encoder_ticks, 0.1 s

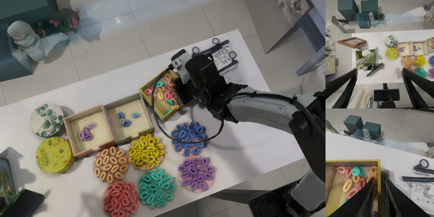R joints 20 109 51 13 0 1, 432 -153 33, 67 24 -71, 33 -94 -1, 25. L joints 12 77 99 -83 6 12, 279 350 319, 48 -1 -88, -3 -100 -1, 98. Camera 150 -4 759, 28 -10 -96, -35 -94 0
2276,3289,2633,2192,2052,2058,25,2184,2926,3173,1099,2118,2186,98

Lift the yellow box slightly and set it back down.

2276,3291,2644,2190,2053,2058,24,2184,2926,3173,1099,2118,2186,98
